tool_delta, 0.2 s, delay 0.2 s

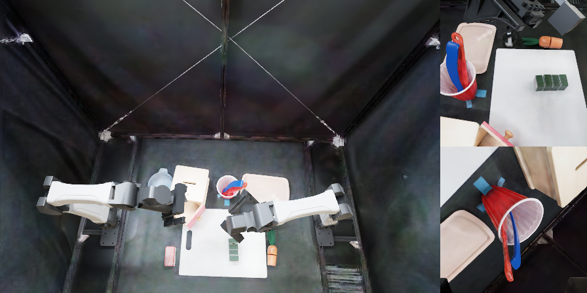R 114 1020 303, -24 78 58, -68 -56 48, 33. L -123 997 229, 74 67 -1, -1 -1 -100, 74. Camera 1246, 1 90 44, 100 -1 0

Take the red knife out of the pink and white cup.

R492492520498480475501 L500500500
